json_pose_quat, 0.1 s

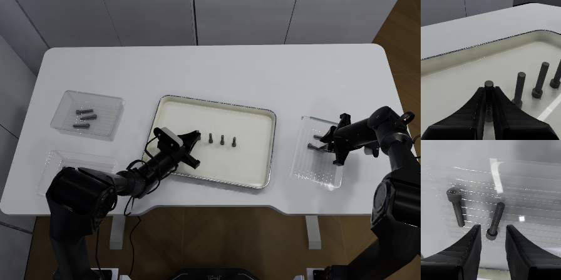R 369 -321 43, 19 34 -92, -96 26 -11, 22. L 397 51 46, 74 -62 -27, -65 -76 -1, 6. Camera -14 -14 869, 44 2 -90, 1 -100 -2
{"right": {"position": [0.369, -0.321, 0.043], "rotation": [0.184, -0.606, 0.771, 0.074], "gripper": 0.022}, "left": {"position": [0.397, 0.051, 0.046], "rotation": [0.205, 0.746, -0.276, 0.570], "gripper": 0.006}}

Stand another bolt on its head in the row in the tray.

{"right": {"position": [0.367, -0.319, 0.042], "rotation": [0.184, -0.599, 0.774, 0.089], "gripper": 0.023}, "left": {"position": [0.397, 0.051, 0.047], "rotation": [0.205, 0.746, -0.275, 0.570], "gripper": 0.000}}
